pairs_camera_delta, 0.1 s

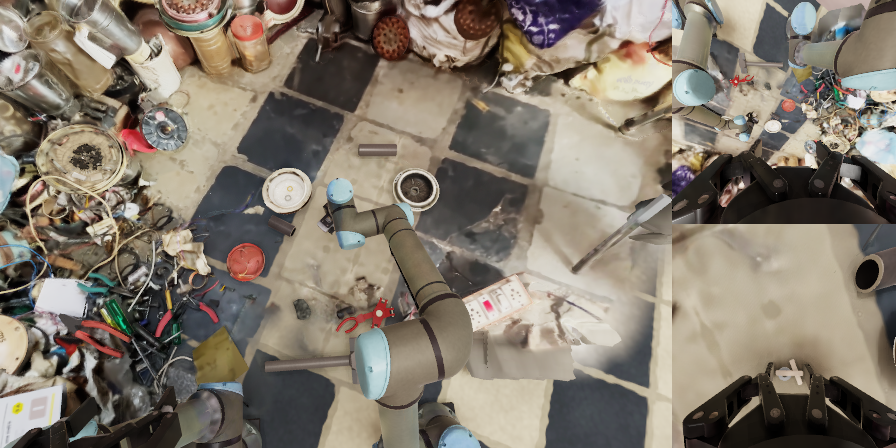R 13 3 1196, 0 31 95, -72 -66 21, 52. L -240 208 381, -6 -18 98, -99 9 -4, 87. Camera 1151, 0 -31 -95

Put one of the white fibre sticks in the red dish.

R: rotation rx=+0.0 ry=+0.2 rz=+0.5 grip=-11
